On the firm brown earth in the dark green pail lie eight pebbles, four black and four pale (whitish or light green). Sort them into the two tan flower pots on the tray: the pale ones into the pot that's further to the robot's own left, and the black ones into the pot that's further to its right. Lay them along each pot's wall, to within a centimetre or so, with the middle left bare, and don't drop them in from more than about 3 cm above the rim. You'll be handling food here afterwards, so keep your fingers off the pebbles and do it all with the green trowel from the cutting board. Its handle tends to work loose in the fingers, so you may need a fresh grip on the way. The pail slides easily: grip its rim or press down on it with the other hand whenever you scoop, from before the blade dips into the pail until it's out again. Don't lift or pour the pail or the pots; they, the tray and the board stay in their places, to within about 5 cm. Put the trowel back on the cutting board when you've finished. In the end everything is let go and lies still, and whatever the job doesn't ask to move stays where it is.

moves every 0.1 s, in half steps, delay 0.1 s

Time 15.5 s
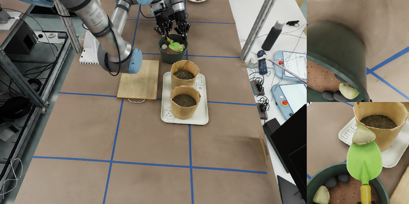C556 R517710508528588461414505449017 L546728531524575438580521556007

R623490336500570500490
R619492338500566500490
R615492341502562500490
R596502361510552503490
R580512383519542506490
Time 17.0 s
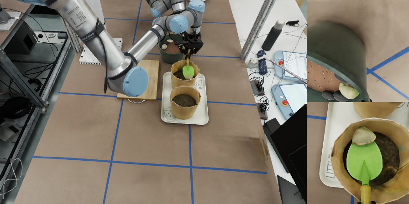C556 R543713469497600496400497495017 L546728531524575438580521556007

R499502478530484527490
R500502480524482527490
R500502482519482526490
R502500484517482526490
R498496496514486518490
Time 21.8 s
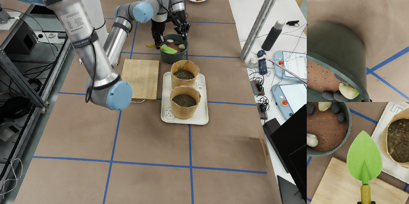C556 R499692469499600499544500410017 L546728531524575438580521556007

R564506478497384494490
R571508487497384488490
R581508500498384482490
R590508509497382478490
R597506522497382476490
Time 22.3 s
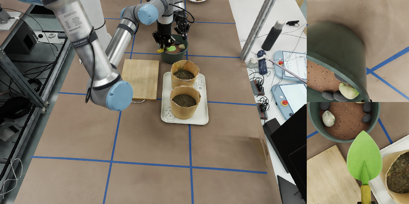C556 R509693466504600498587496452017 L546728531524575438580521556007

R603504534497380474490
R607500551497380474490
R609498565497378474490
R605496584497380474490
R601496598497382474490
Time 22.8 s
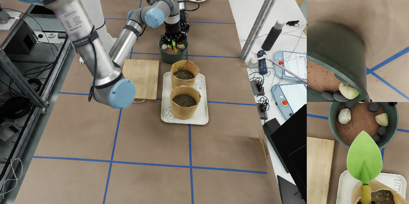C556 R524694471516599504598484512017 L546728531524575438580521556007

R580526609497400478490
R559556616498416482490
R533574601499444488490
R512584583499464494490
R503564556500480496490
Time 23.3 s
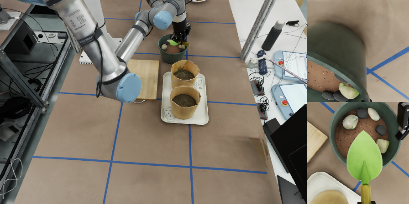C556 R535699486523597512578475557017 L546728531524575438580521556007

R498544536500490498490
R497526523
R498514512
R497508508
R497504506
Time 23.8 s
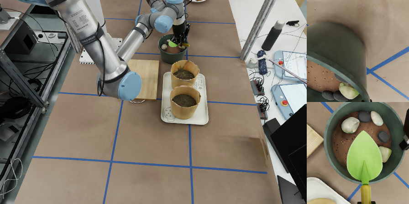C556 R536705491523596513575474561017 L546728531524575438580521556007

R497502506
R499500504
hold
hold
hold
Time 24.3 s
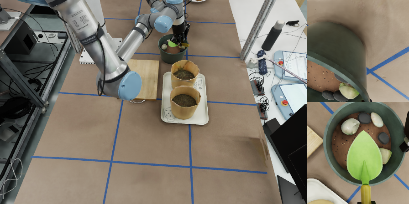C556 R535706492523596513574474562017 L546728531524575438580521556007

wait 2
R500520498
R498540498500502498490
R496562499498504496490
R496580499498506496490
R496576499498506496490
R496566499
R486548502500502500490
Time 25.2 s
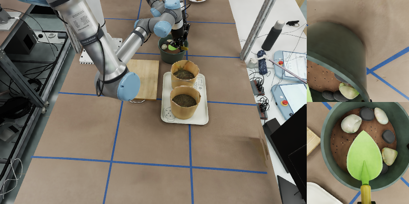C556 R535714492525596512575473560017 L546728531524575438580521556007

R477534507502500502490
R469526512504500503490
R464520515506500503490
R460516517509500505490
R456514520509500505490
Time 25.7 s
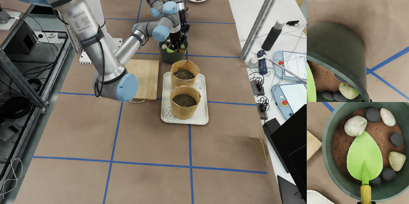C556 R532719493524596513575473560017 L546728531524575438580521556007

R454512520509500505490
R454512520509500505490
R460508517506500503490
R466504516502500502490
R477502509501504508490
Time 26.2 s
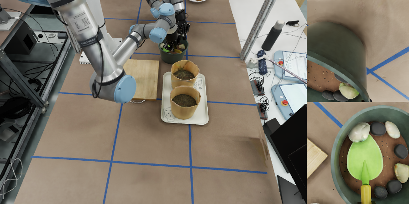C556 R526721496522596517576472559017 L546728531524575438580521556007

R488502501498508516490
R495504493498516534490
R501502488500520548490
R506502483505522558490
R508500481510522563490
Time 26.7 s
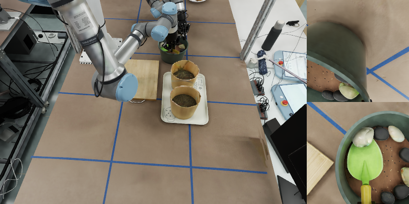C556 R523722497511598516582482555017 L546728531524575438580521556007

R514496480517516558490
R520492479525512551490
R526490481529506541490
R528490480534504532490
R524492485527502521490
